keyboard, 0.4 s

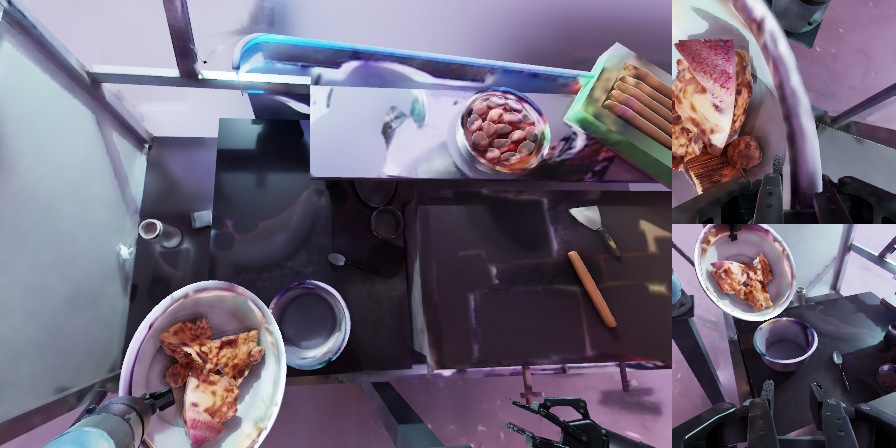R 372 580 -215, -73 64 25, 33 0 95, 34. L -300 616 -191, -29 95 -8, -88 -30 -36, 17. Camera 993, 8 97 22, 100 -8 0

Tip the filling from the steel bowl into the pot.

R> x1 L> d13 r8 w15 k1 j4 x17
